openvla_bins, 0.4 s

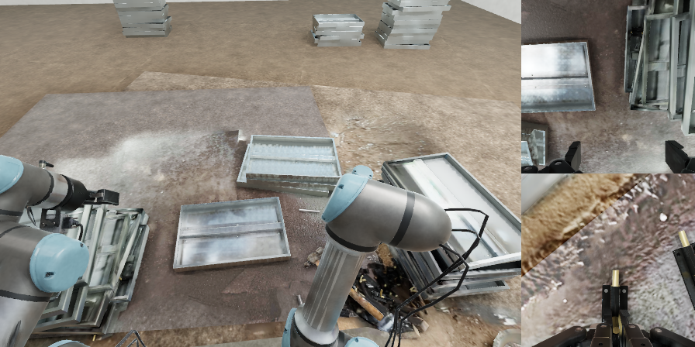R 378 214 1155, 0 70 72, -60 58 -56, 10. L -437 80 689, -2 25 97, -100 6 -4, 88. Camera 1001, 0 -69 -72

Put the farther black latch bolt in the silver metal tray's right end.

128 115 115 128 128 128 1 128 128 128 128 128 128 255
